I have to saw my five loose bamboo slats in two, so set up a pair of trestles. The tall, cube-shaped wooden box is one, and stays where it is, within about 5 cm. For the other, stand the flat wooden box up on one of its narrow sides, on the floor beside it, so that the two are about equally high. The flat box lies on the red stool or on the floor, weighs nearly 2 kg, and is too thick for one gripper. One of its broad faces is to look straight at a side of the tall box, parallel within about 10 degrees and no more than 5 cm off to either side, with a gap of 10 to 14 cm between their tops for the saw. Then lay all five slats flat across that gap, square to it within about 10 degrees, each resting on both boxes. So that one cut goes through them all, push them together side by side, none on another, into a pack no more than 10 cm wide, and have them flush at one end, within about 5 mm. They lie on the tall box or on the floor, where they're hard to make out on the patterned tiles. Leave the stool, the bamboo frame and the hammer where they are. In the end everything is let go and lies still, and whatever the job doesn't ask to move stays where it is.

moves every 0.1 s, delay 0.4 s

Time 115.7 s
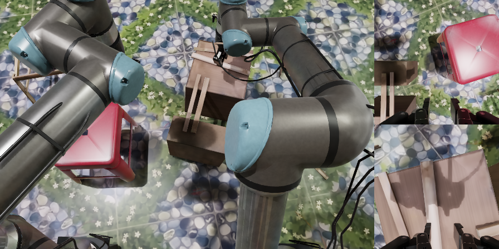C569 R528720400500600500453500412037 L448667349499600500403500525033

R502503501
R502503500
R501503500
R501503500
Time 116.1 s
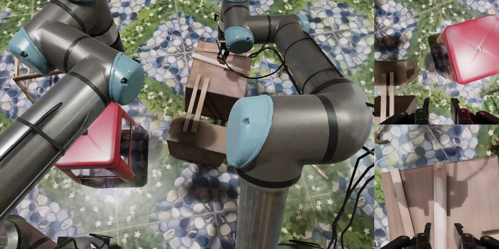C569 R530720403500600500461500408037 L448667349499600500403500525033

hold
hold
hold
hold
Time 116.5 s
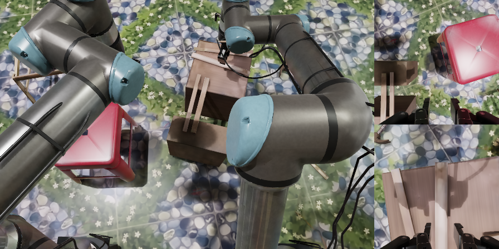C569 R531721403500600500461500408037 L448667349499600500403500525033

hold
R498505500
R496511500
R495515501500499500500
R495520500
R496522500
R497523499
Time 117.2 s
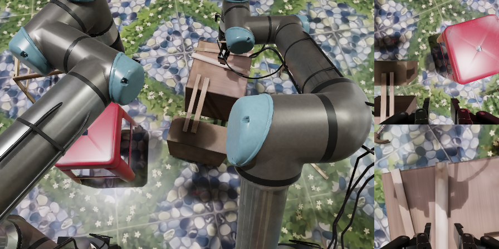C569 R531722403500600500461500408037 L448667349499600500403500525034

R498519499
R499517499
R499516499
R499512499
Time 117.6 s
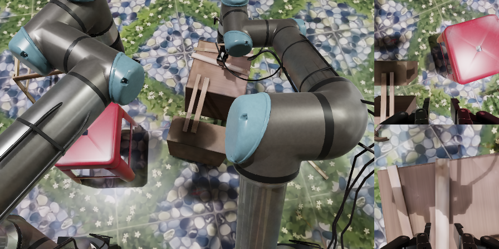C569 R530726403500600500461500408037 L448667349499600500403500525034

R499508499
R499505499499500500463
R499503499499500500463
R499501500499500500463
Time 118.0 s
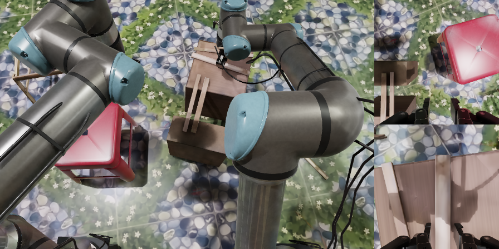C569 R530730403500600500462500408037 L448667349499600500403500525034

hold
R499501499500500500473
R499501499500500500478
R499501499500500500478
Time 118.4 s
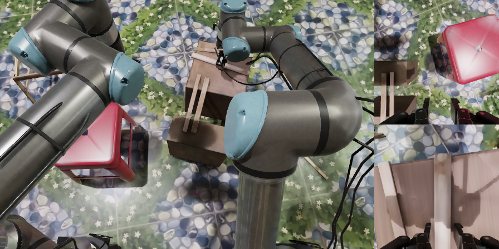C569 R530732403500600500462500408032 L448667349499600500403500525034

R500501499500500500478
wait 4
R500495499
R500489499
R500482499
R500475499
R500469501
R500466502
R500473502
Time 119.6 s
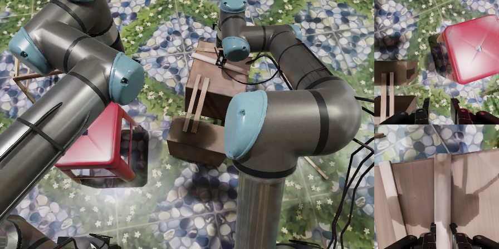C569 R530731403500600500462500408022 L448667349499600500403500525034

R500480502
R500486502
R500491501
R500493501
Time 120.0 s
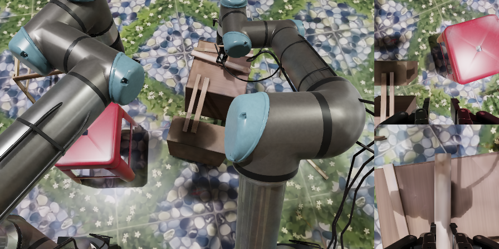C569 R530726403500600499462499408022 L448667349499600500403500525034

R500496501
hold
hold
hold
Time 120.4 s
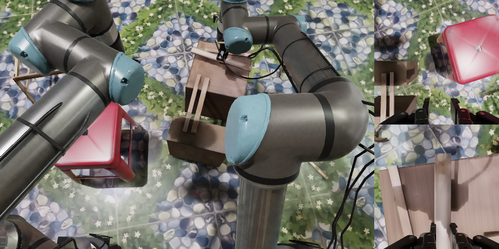C569 R529722403500600499462499408022 L448667349499600500403500525034

R500502500
R500502500
R500502500
R500502500
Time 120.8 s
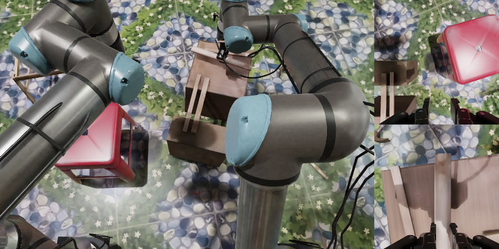C569 R529721403500600500462500408022 L448667349499600500403500525034

R501502499
R500502499
R500502499
R500502499
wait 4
R499499497500503500490
R497499494500507500490
R495499489500512500490
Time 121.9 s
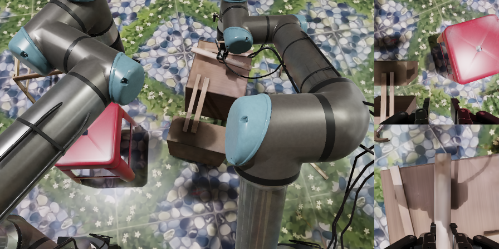C569 R529722403500600500462500408022 L448667349499600500403500525034

R493498484500517500490
R491496479501522500490
R489497474501526500490
R487497469501530500490
R486497465500533500490
R486498462500536500490
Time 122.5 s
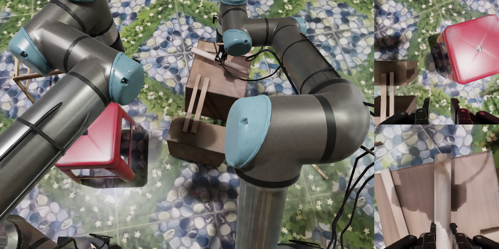C569 R529723401500600499454499411022 L448667349499600500403500525034

R485498459500538500490
R485498457500540500490
R485499455501541500490
R486499453501542500490
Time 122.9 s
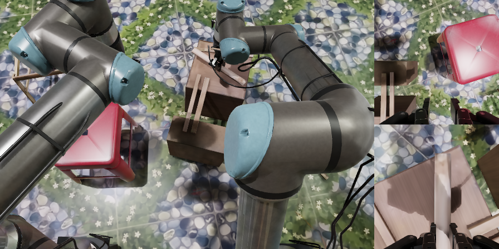C569 R526723393500600499434500425022 L448667349499600500403500525034

R486500453501542500490
R487500453501541500490
R488500454500540500490
R489500455500538500490
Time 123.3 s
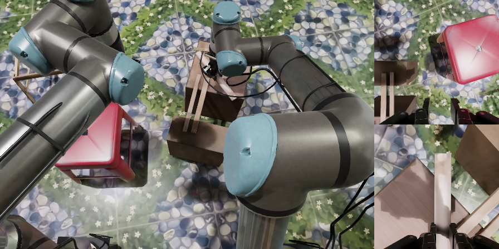C569 R522723383500600499413500450022 L448667349499600500403500525034

R490501458500536500490
R492501461500532500490
R493501465501529500490
R494500470501524500490
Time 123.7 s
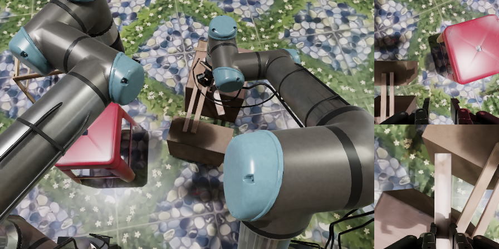C569 R519723372500600500402500483022 L448667349499600500403500525034

R495500476501520500490
R497499483500514500490
R498498489500509500490
R499498494500505500490
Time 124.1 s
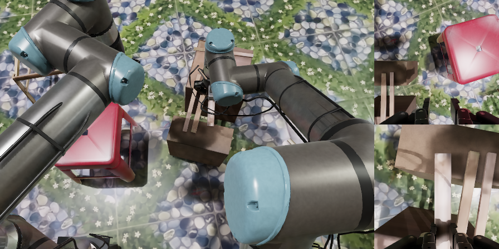C569 R517724362500600499401500511022 L448667349499600500403500525034

R499498498
R499498499
R499498500
R500498500
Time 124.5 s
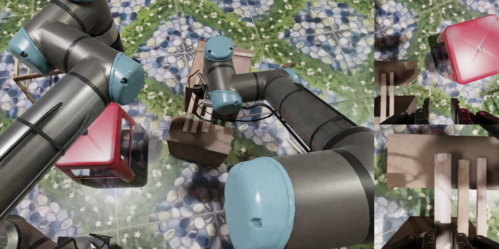C569 R516725357500600499403500524022 L448667349499600500403500525034

hold
hold
hold
hold
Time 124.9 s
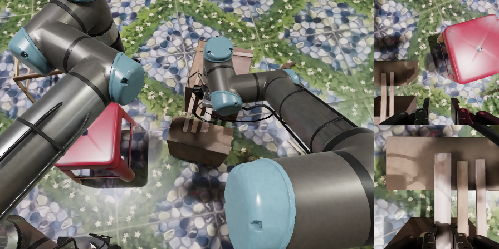C569 R516724357500600499403500525022 L448667349499600500403500525034

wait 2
R499506501
R498512501
R497518502
R497521501
R497521501
R498520500
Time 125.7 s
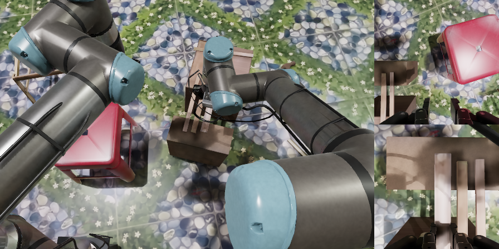C569 R516724357500600500403500525022 L448667349499600500403500525034

R499516500500500500514
R499511499500500500510
R499507499500500500510
R499505499500500500510
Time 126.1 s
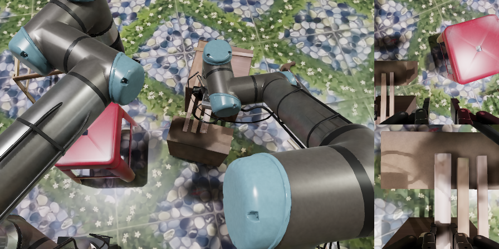C569 R515728357500600500403500525022 L448667349499600500403500525034

R499503499500500500510
R499503499
R500502499
hold
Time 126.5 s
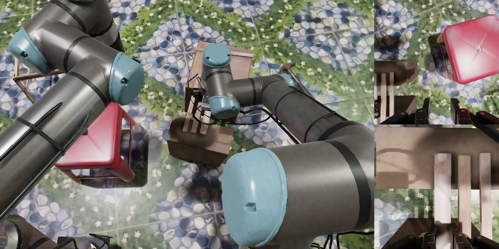C569 R515731357500600500403500525028 L448667349499600500403500525034

hold
hold
hold
hold
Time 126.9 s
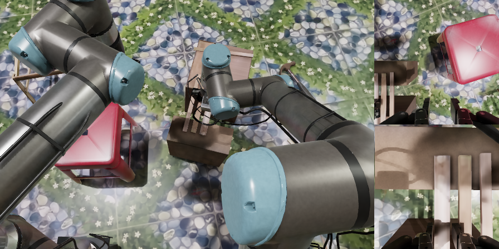C569 R515731357500600500403500525032 L448667349499600500403500525034

hold
R500493500
R500488500
R500481501
R500474502
R500471502
R500469502
R500476501
R500482501
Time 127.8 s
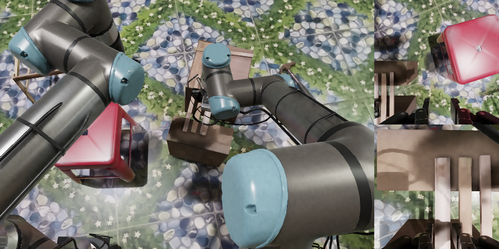C569 R515730357500600500403500525032 L448667349499600500403500525034

R500489501
R500493502
R500496502
R500497502
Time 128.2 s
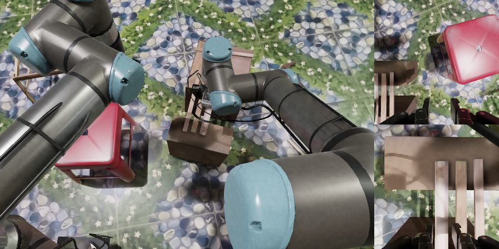C569 R515724357500600500403500525032 L448667349499600500403500525034

R500497501
R500498501
hold
hold
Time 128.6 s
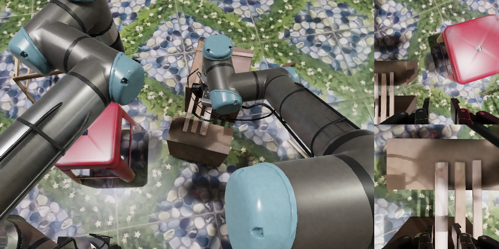C569 R515722357500600500403500525032 L448667349499600500403500525034

hold
R500500502499501500500
R501500507499505500500
R502499516499510500500
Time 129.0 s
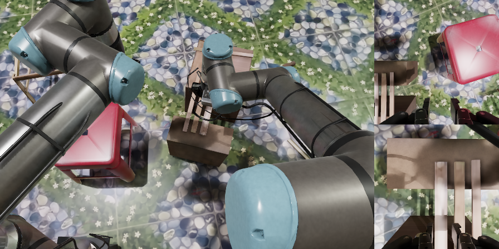C569 R515721357500600500403500525032 L448667349499600500403500525034

R503500526499516500500
R504500537500522500500
R506499547500528500500
R508499555500534500500
R510499562500538500500
R512499567499542500500
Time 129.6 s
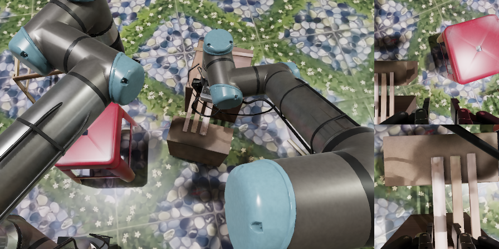C569 R515720361500600500405500532032 L448667349499600500403500525034

R514500570499545500500
R516500572499547500500
R517502572499549500500
R519503570500549500500
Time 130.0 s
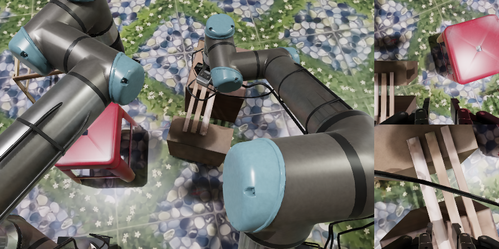C569 R517720373500600500417500556032 L448667349499600500403500525034

R520504567500549500500
R520505563500547500500
R520506558499545500500
R519506552499541500500
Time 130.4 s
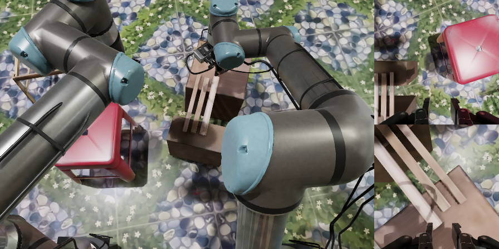C569 R521719391500600500444500583032 L448667349499600500403500525034

R518507545499537500500
R516507538499531500500
R513506530500525500500
R510506521500519500500
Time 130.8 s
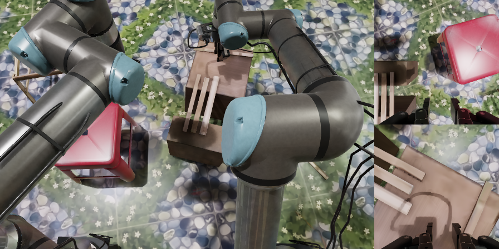C569 R525719406500600500481500598032 L448667349499600500403500525034

R506505513500512500500
R504504507499507500500
R502504503499504500500
R501504501
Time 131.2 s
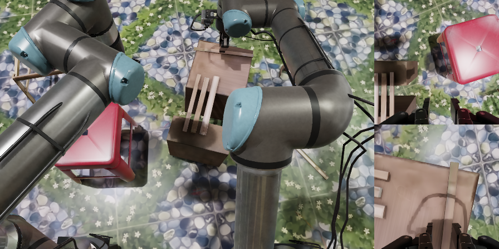C569 R529720416500600500508500600032 L448667349499600500403500525034

R501504500
R500504499
R500503499
R500502499
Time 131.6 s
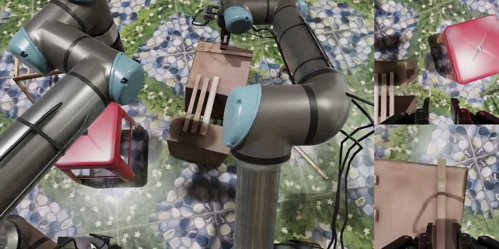C569 R531720419500600500516500599032 L448667349499600500403500525034

hold
hold
hold
hold
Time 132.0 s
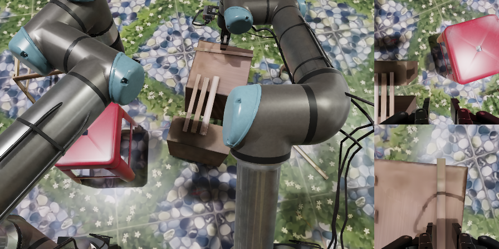C569 R531721419500600500517500599032 L448667349499600500403500525034

R499506501
R498512501
R497517502
R497521501
R497522501
R497523500
R498518500
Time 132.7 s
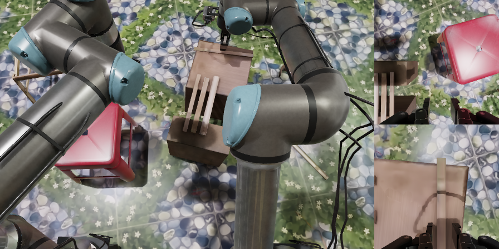C569 R531722419500600499517501599032 L448667349499600500403500525034

R498517500
R498516500
R498512500
R498508500
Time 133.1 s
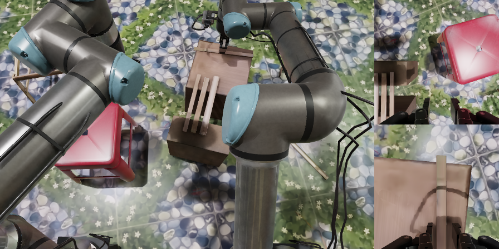C569 R530727419500600499517501599032 L448667349499600500403500525034

R499504500500499500468
R499502500500499500468
R499501500500499500468
hold
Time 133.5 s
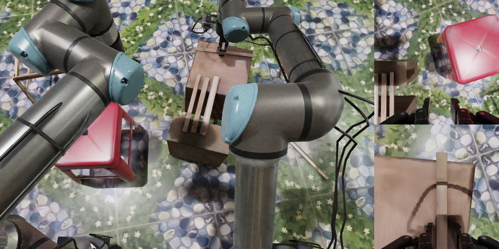C569 R530731419500600499517501599032 L448667349499600500403500525034

R500500500
R500500500500500500508
R500496499500500500509
R500495499500500500509
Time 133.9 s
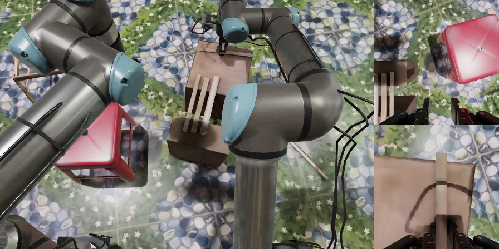C569 R530731419500600500516500599019 L448667349499600500403500525034

R500494499500500500509
R500493499500500500509
R500493500
R500493500
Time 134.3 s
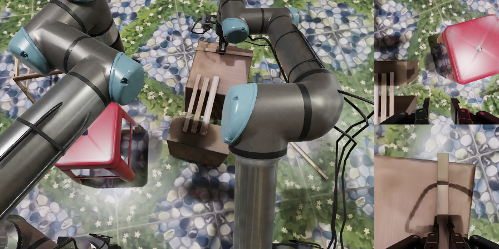C569 R530731419500600500516500599014 L448667349499600500403500525034

R500493501
R500494501
R500494501
R500495501
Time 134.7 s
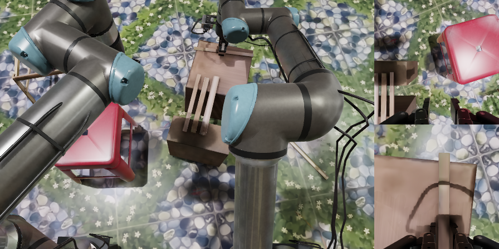C569 R530731419500600499516501599023 L448667349499600500403500525034

R500496502501500500508
R500497502501500500508
R500500502500500500508
R500502502500500500508
R500502501
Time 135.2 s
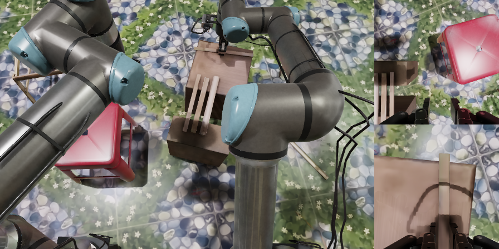C569 R530730419500600500516500599023 L448667349499600500403500525034

R500504500
R500505499500500500469
R500505499499500500469
R500505499499500500469
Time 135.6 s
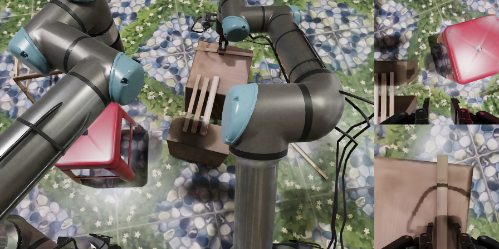C569 R530729420500600500516500599031 L448667349499600500403500525034

R500505498
R500505498499500500479
R500503499500500500494
hold
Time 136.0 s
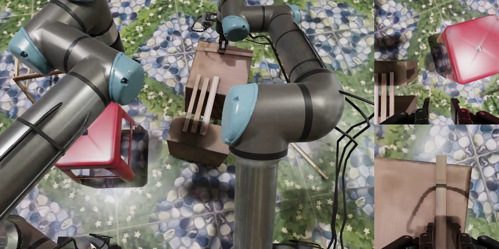C569 R530729420500600501516499599026 L448667349499600500403500525034

hold
hold
hold
hold
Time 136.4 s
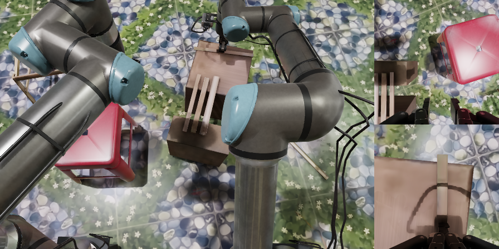C569 R530730420500600500516500599000 L448667349499600500403500525034

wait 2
R500495499
R500489499
R500482499
R500476499
R500471501
R500468502
R500474501
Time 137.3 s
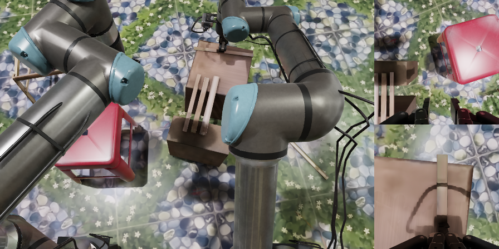C569 R530730419500600500516500599000 L448667349499600500403500525034

R500481501
R500486501
R500490501
R500492502
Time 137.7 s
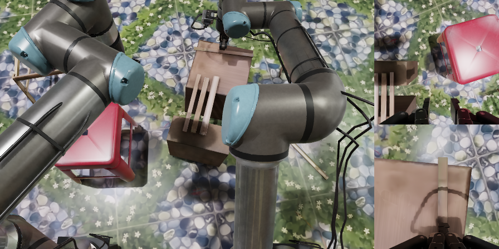C569 R530725419500600499516501599000 L448667349499600500403500525034

R500493502
R500494502
R500496501
R500498500
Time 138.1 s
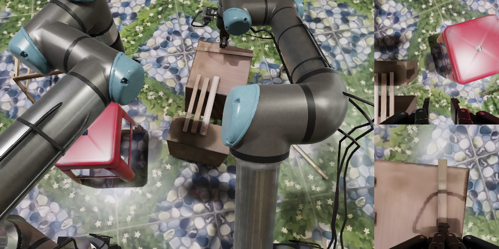C569 R530722419500600499516501599000 L448667349499600500403500525034

hold
hold
hold
R500502499
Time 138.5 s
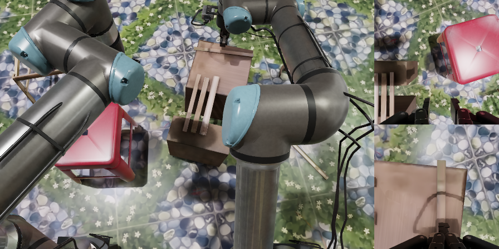C569 R530721419500600500516500599000 L448667349499600500403500525034

R500502500
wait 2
R500502500500500500525
R500503500499500500525
R501504500499500500525
R501505501499500500525
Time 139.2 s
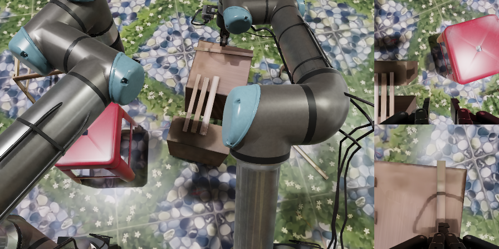C569 R530720419500600500516500599000 L448667349499600500403500525034

R501505501499500500516
R501504501
R501504500
R500504500
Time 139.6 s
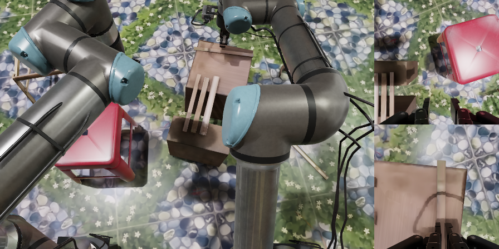C569 R530721419500600500516500599017 L448667349499600500403500525034

R500504500
R500504500
R501505500
R501505500
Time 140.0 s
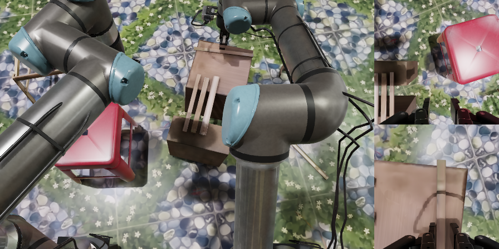C569 R530722419500600499516501599025 L448667349499600500403500525034

R501506500
R501506500
R501506500
R501505500
